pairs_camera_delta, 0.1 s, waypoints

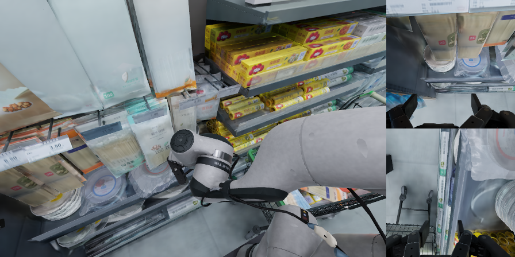R 34 178 743, 18 42 89, -50 -74 45, 50. L -510 248 388, -19 24 95, 92 -30 26, 89. Camera 856, -1 -68 -74

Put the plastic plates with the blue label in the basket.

R: position x=-36 y=+16 z=-5 rotation rx=-2.0 ry=-5.1 rz=-6.2 grip=+1 | L: grip=+1
